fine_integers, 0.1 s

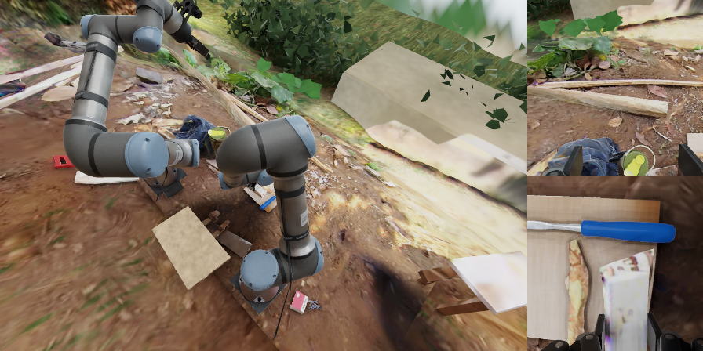R 306 20 91, -9 -3 -100, -99 -8 9, 41. L 380 391 610, 48 -1 -87, 1 -100 1, 87. Camera -111 -463 1264, 36 37 -86, 72 -70 0
30614,2044,9076,22523,-20741,-683,4082,37960,39076,61047,30293,161,7826,8734

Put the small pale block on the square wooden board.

30297,2223,9155,22700,-20536,-661,125,37961,39077,61047,30293,161,7826,8738
